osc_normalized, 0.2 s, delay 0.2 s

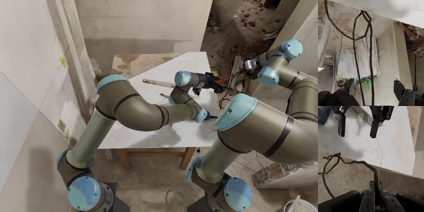R 613 -456 1160, 47 19 -86, 84 22 50, 6. L 581 -354 1094, 30 -84 -45, 94 34 0, 71. Camera -122 15 1898, 56 -1 -83, 0 -100 1

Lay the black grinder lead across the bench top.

[-0.011, -0.037, 0.004, -0.269, -0.104, 0.484, 1.00, 0.000, 0.000, 0.000, 0.000, 0.000, 0.000, -0.60]
